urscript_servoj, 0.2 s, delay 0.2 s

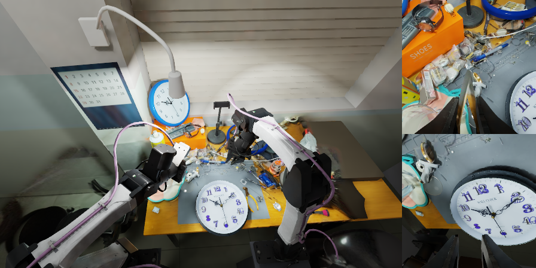R joints 17 108 101 -84 -23 37, 309 -119 190, -14 36 -92, -36 -89 -30, 19. L joints -37 68 55 -27 -5 1, 294 81 233, 66 -39 -64, -56 -83 -7, 14. Camera -66 27 822, 65 -4 -76, -6 -100 0
servoj([0.3041, 1.8815, 1.7548, -1.4719, -0.4011, 0.6385]) # right
rq_move(202) # right
servoj([-0.6531, 1.1813, 0.9533, -0.4688, -0.0940, 0.0186]) # left
rq_move(215) # left

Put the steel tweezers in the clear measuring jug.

servoj([0.2533, 1.8569, 1.6393, -1.4193, -0.2654, 0.3207]) # right
rq_move(203) # right
servoj([-0.4553, 1.3026, 1.1844, -0.8857, 0.0198, 0.0574]) # left
rq_move(227) # left
